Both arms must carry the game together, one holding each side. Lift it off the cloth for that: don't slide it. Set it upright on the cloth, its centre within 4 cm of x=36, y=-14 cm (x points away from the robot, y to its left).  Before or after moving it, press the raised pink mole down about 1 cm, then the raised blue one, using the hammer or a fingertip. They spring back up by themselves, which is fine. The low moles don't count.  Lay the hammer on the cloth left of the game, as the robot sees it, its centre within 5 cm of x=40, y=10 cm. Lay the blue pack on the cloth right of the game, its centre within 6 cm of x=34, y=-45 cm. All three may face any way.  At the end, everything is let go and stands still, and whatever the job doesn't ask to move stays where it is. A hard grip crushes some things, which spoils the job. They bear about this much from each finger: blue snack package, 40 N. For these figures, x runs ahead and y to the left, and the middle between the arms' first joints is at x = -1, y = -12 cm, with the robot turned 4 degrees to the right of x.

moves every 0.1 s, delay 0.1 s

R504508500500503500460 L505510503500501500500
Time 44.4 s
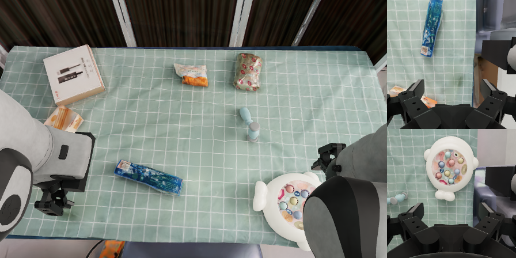C565 R567641280499600502493502400085e557558160 L443642286499600500493500400085e433558169

R507517500500507500460 L510520507500503500500
R511524500500508500460 L515529510500503500500
R511525501500508500460 L515528511500503499500
R511523501500509500460 L515526511500503499500
R511523501499509499460 L515527511500503500500
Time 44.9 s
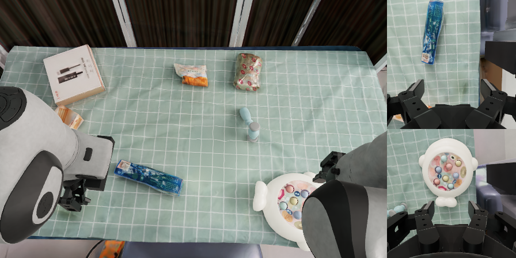C565 R571651279499600502480502402049e556557163 L448653290499600500488499401085e433555177

R510524501499509499460 L515528511500503500500
R511524502500509499466 L515528510500503499500
R511524501500508500475 L514527510501503499500
R511523500500508500484 L514527510501503500500
R511523501500509500494 L515528510500503500500
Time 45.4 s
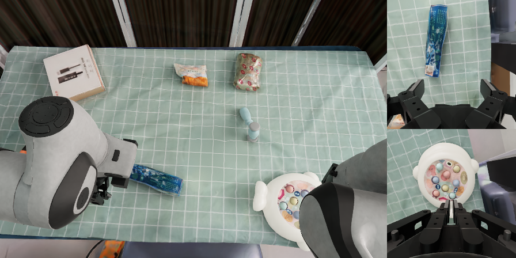C565 R576663279500600501464501407004e555554170 L456667295499600500482500402085e435551191

R511524501500509500500 L515527511500503500500
R511524501500509500500 L515527512500503499500
R510523501500509500500 L515527510500503499500
R510523501500509500499 L514527510500503499500
R510522501500508500499 L513525510500503500500
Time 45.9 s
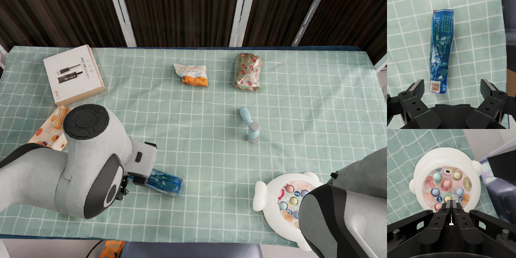C565 R582675279500600501448500415001e556551180 L463681300500600500476500403085e438550207

R507514501500504500499 L509516507
R504510501500503500499 L507512506500502500500
R504509501500504500499 L506511505
R505511500500504500499 L506514505
R505510500500503500499 L506512505500501500500
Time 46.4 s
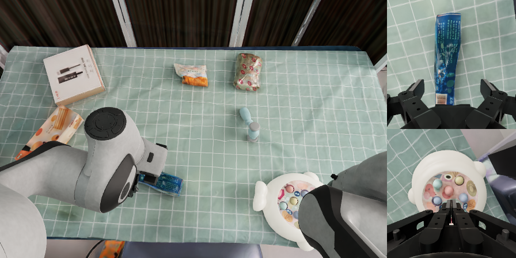C565 R585682279500600500440500420001e558550188 L468690302500600500473500404085e441551218

R503505501 L504506504
R502504500500502500499 L503505503
R502505500 L502506502500501500500
R503506500500502500499 L503508503
R503506501 L504507503
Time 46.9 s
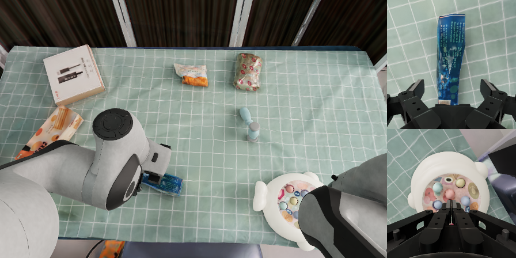C565 R586685279500600500437500422001e558550191 L469693304500600500471500404085e442552223

R503505501500502500499 L504507503
R502503501 L503504502500501500500
R501502501 L501502502
hold
hold
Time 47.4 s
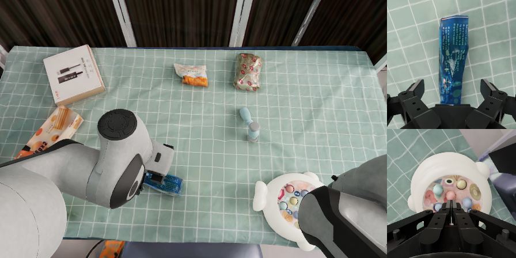C565 R587687279500600500436500423001e559549194 L471695305500600500470500405085e443553227

hold
R500510500 L499512500500503500490
R500519500 L499522500500505500490
R500517500 L500519501501503500493
R500512501 L500514502
R500508501 L500510502
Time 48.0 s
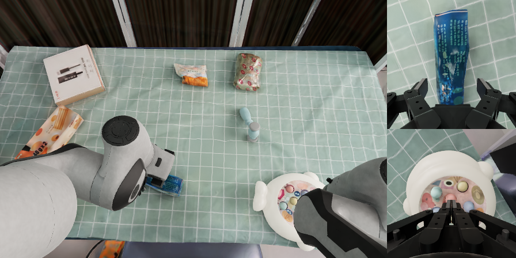C565 R587693279500600500436500424001e561550200 L471702305501600500465500406075e444555233

R500512500 L499515501
R500511500 L500513501500501500500
R500506500 L500506501
R499505500 L501504501
R499506500 L500507501
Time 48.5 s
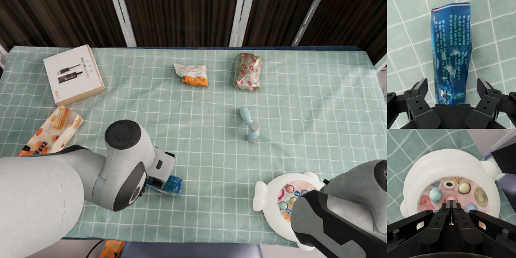C565 R587697279500600500436500424001e563550205 L470707305500600500465500406075e444557238

R499508500 L500509501
R499507500 L500508501
R499506500 L501506501
R500504500 L501503501
hold
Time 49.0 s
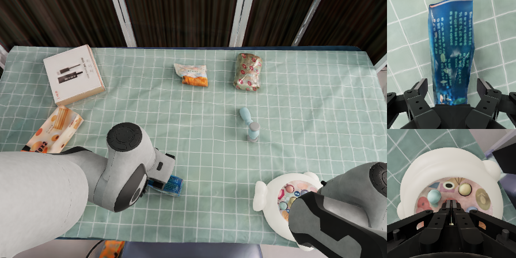C565 R587700279500600500436500424001e564550208 L470710305500600500465500407075e445558240

hold
hold
hold
L500500500500500500460
L500500500500500500460
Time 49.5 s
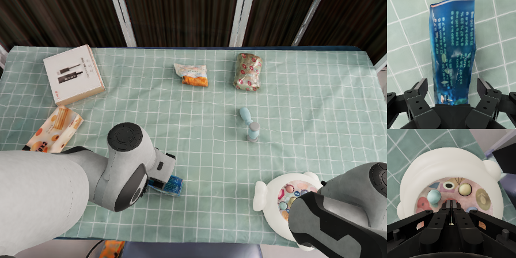C565 R587700279500600500436500424001e564550209 L470711305500600500465500406073e445558241

R500500500 L500500500500500500460
L500500500500500500460
L500499500500500500460
L500499500500500500460
L500486500500500500460
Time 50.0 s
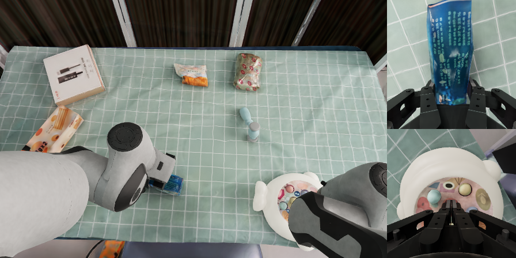C565 R587700279500600500436500423001e564550209 L470710305500600500465500406042e445558240

L500472500500500500460
L503461504500500500460
L506464508
L506475509
L510484515
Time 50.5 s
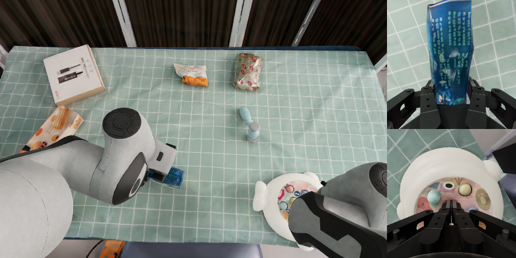C565 R587700279500600500436500423001e564550209 L472696308500600501465500406042e443554230

R500499500 L513488521
L518493528
L518498530
L517501529
L517500529
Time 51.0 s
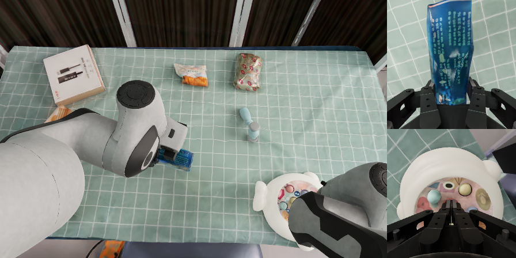C565 R587700279500600500436500423001e564550208 L479692320500600500465500406042e445556236

R499493500 L518499529
R499486500 L518499529
R496481498 L517500529
R494480496 L517499529
R489489493 L517499530
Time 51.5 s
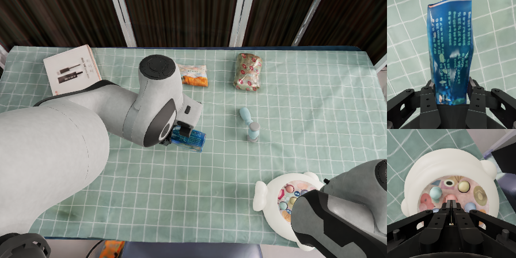C565 R586695279500600500436500423001e562550203 L489692335500600500465500406042e449562247

R486495492 L517499530
R485500491 L517504529
R486500492 L516507528
R489505493 L514517523
R491509495 L510521518
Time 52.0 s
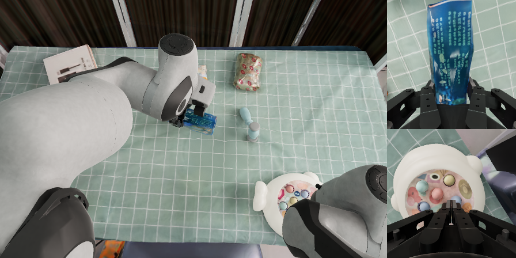C565 R580693275499600500436500423001e559549196 L497695350500600500465500406042e453571258

R496507498 L505516509
R498506500 L503512505
R500505501 L501511502
R500507500 L501515502
R500506500 L502513503
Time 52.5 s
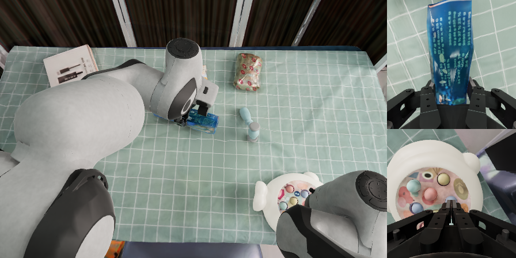C565 R578697274499600500436500423001e560549199 L499704353500600500465500406042e455577264

R500503500 L501505502
R500502500 L501503501
R500503500 L500506501
R500503500 L501508501
R500503500 L501507501
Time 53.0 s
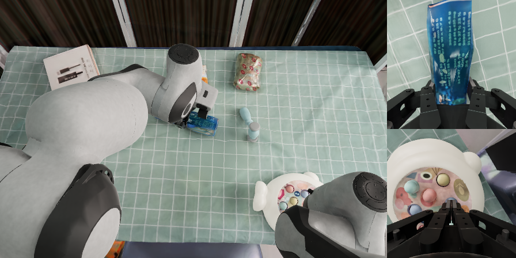C565 R578699274499600500436500423001e561550202 L499708353500600500465500406042e456580266

R500503500 L501505501
R500502500 L501503502
L501501502
hold
hold
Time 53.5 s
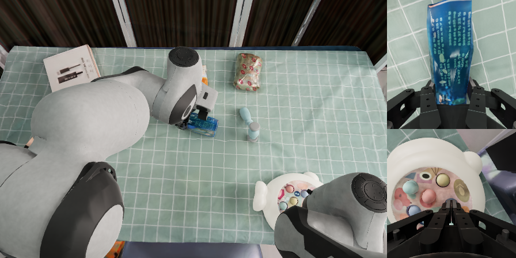C565 R578700274499600500436500423001e561550203 L500710354500600500465500406042e456581267

hold
R500493500500500499540 L500501500500500500533
R500486500500500499540 L500500500500500500533
R501481496499503500540 L500500500500500500533
R502482492497506500540 L500499501500500500526
R503488490497509500540 L500485500500500500518
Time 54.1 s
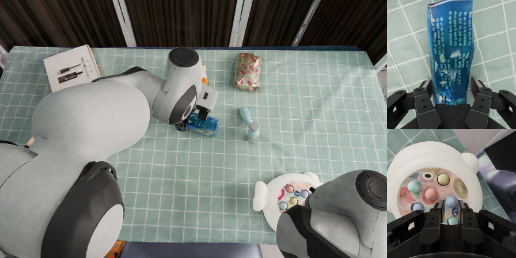C565 R578696274500600500434500425022e559549198 L500711354500600500465500406057e456581267

R503492490497511499540 L500472499500500500509
R503495490497510499535 L504462496500503500500
R503496490497508499526 L509464492499506500500
R503496493498506499517 L509475493499505499500
R504497491497508499509 L515483491499508499500
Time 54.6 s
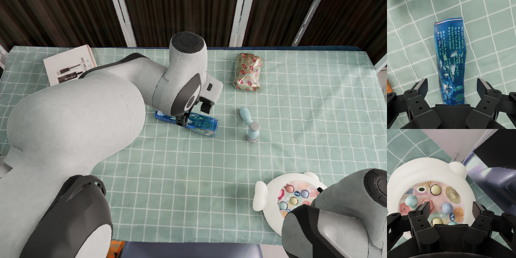C565 R579692269500600494421496439070e556550191 L502696353500600501460500408075e455575261

R504498489497510500500 L522487488500512499500
R504498488497511500500 L530492484500513499500
R504498489497511500500 L529496485500513500500
R503499488496511500500 L527500486499514500500
R503499489497511500500 L528500487500514500500
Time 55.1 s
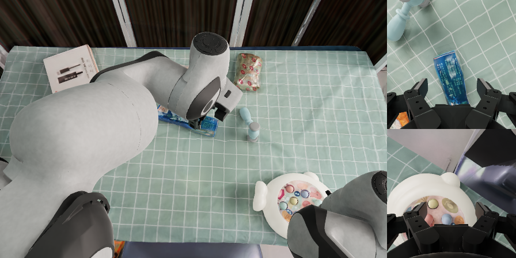C565 R581692264498599489411493456075e555550189 L515692346501600501440501420075e458573258

R503499489497511500500 L529499487500513499500
R503499488497511501500 L529499486500513499500
R503501488497510501500 L528500487500513500500
R503501489497510501500 L528500488500513500500
R503502489497511501500 L529499487500513500500
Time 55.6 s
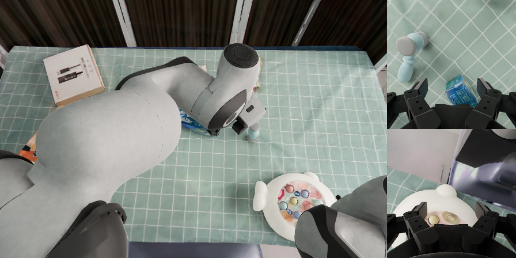C565 R583693258494599484404491475075e554550189 L531692339502600501422502438075e462574258

R503503490497511502500 L529499487500513499500
R503505491497511502500 L529500487500514500500
R502506491497511502500 L529500487499514500500
R502505492497510501500 L529499488499513500500
R502505493497510501500 L528499487499513499500
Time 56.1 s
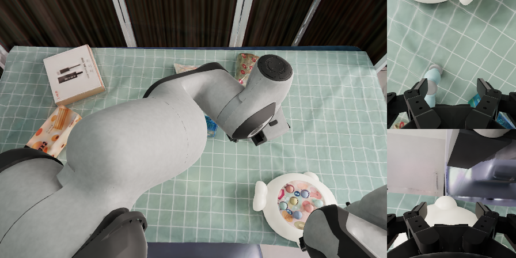C565 R584695253488597480401487497075e555550191 L547692332502600500408502460075e467577258

R501503496499506501500 L528499487500513499500
L529500487500513500500
L529499487500514500500
L530499487499514500500
L529499488499513499500
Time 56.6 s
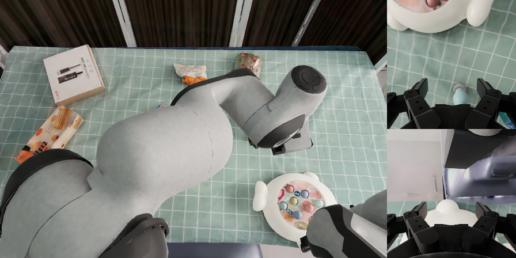C565 R585697252486597480401486504075e556550193 L563692324503600499401503485075e473582259

L529499488500513500500
L529500487500513500500
L529499486499513500500
L529499488499514499500
L529499489499514500500
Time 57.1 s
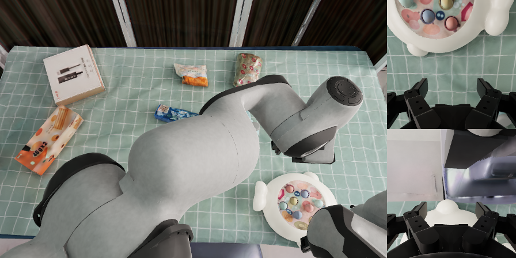C565 R585696252486597480401486504075e556550192 L578692317504600498401504511075e480589259

L529500487499513500500
L528500488500512500500
L517500494500508499500
L512502495499506500500
L511503495499507500500
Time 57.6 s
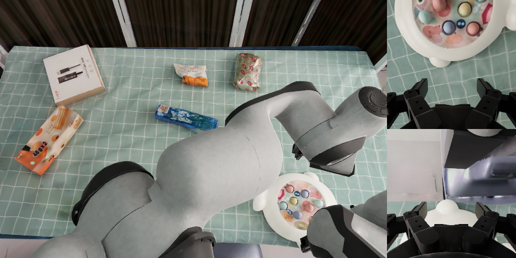C565 R584696252486597480401486504075e556550192 L591693311504600497405505531075e487596258

L514503493500506500500
L512502495500505500500
L506500498499503500500
L504502500499503500500
L504503498499503500500
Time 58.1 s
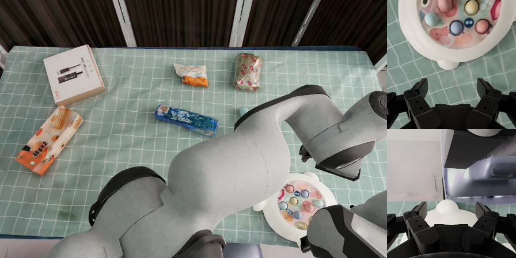C565 R584696252486597480401486504075e556550192 L596695309504600496408505539075e491601258

L506503497500503500500
L506503497500503500500
L505503497500503500500
L503502499
hold
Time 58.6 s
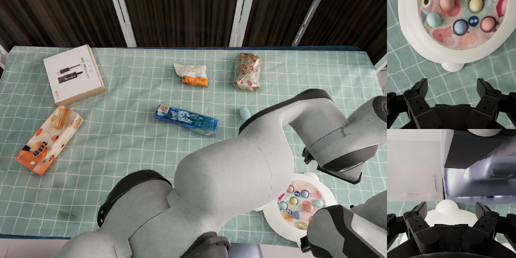C565 R584696252486597480401486504075e556550192 L599697307503600496410505543075e492604258

hold
hold
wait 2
R500509499501500499500 L500508499499501500500
R500518499503500498500 L500517499498501500500
R500526498505500497500 L502525499497500501500
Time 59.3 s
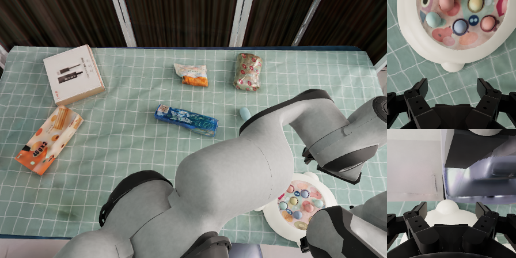C565 R584698252486597481401487504075e557550194 L599699307503600495410504544075e493606258

R500524498505500497500 L503523500
R501514500503500498500 L503512499
R501511501 L502509500
R501511500 L501510501
R500513498 L501513500
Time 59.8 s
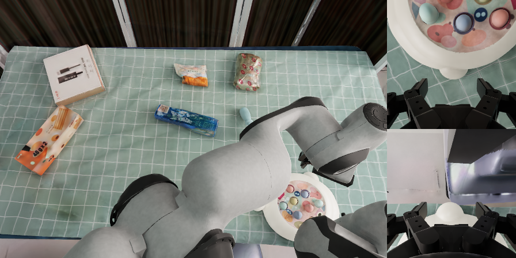C565 R584707251489598485401490503075e560550203 L599708307502600493410505544075e495612258

R501510500 L501510499
R501508502e502502514 L501506500
R500508503e504502513 L500506500
R500507502 L500507500
R500505505 L499505497
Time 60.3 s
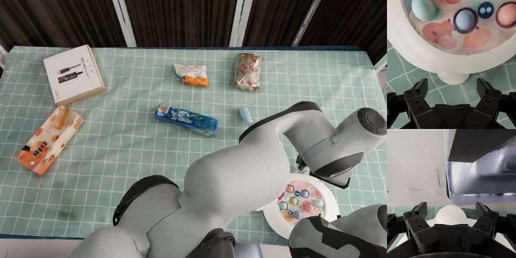C565 R585712251490599486401490503075e563551211 L599712306502600493410505544075e495614258

R501504506 L498504496
R501503505 L498502497
R500502502
hold
hold
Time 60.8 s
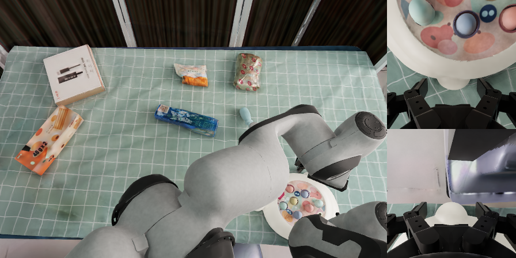C565 R585713253489598486401490503075e565551213 L599714305502600493410505544075e495614258

hold
hold
hold
hold
hold
R500501500500500500460 L500500500499500500460
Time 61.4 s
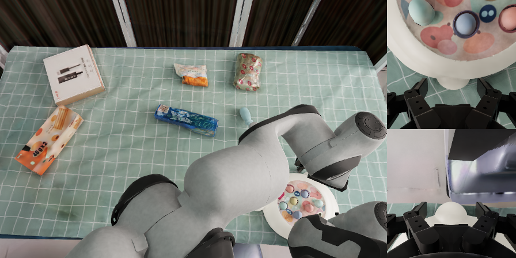C565 R585713253490599486401490503075e565551213 L598713305502600493410505544075e495613258

R500501500500500500460 L500500500499500500460
R501501502500500500460 L499500498499500500460
R501500505500500500460 L499500496499501500460
R500500507500500500460 L498500493499500500460
R501500510501500500460 L496501491499500500460
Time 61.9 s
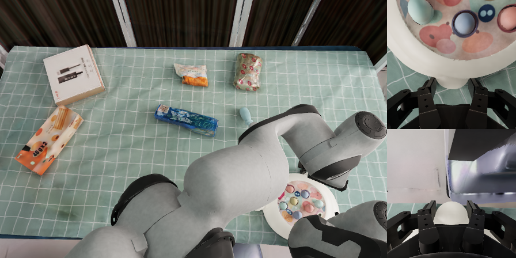C565 R585713253490598486401490503048e566551214 L598713305502600493410505544049e495613259

R501500510501500500460 L496501491499500500460
R501500510501501500460 L497501490498501501460
R501500509 L498501490
R502500510 L498501490497501501490
R502500510 L498501490
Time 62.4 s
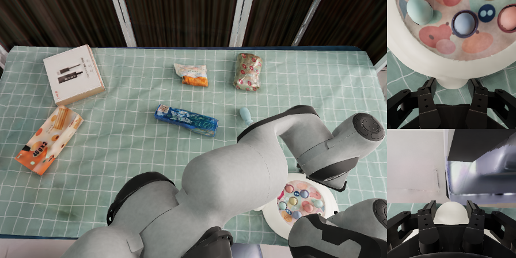C565 R584713253489598485401490503047e565551213 L598713306503600495410505544049e494610259

R502500510 L498501490
R502500510 L498501490
R502500510 L498501490
R502500510 L498501490
R502490511 L498491491
R502479512 L498481492
R501466518502498499490 L493468499498498501490
R498460522502496499490 L488464504497496502490
R493473522502493499490 L478478504497494502490
R491486518502492500490 L473493501497492501490
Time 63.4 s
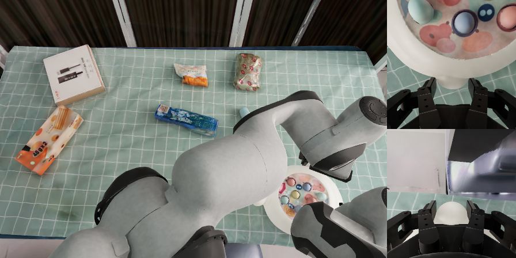C565 R583702257490598484400490499047e554550203 L595700310503600495409505540049e490603259

R491497515502491500490 L471503498498491500490
R491496516503491500490 L472502498498490500490
R490496516503491500490 L472500497498491501490
R489497515502491500490 L472500496498491501490
R488497516502491500490 L472501496498491500490
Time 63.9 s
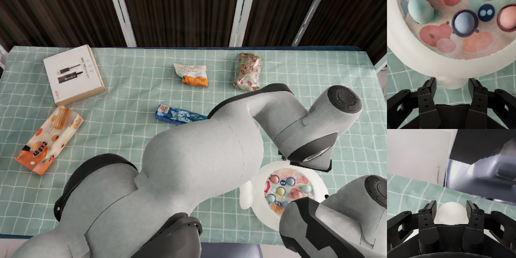C565 R578700260493598483402489481046e552550201 L579699315504600495403505523049e481593261

R488497517502491499490 L472500496498491500490
R487496516502492500490 L473500495498491500490
R487497516502492500490 L473500495499492500490
R486497516502492500490 L473501494499492500490
R485497517502492500490 L473501494498492500490
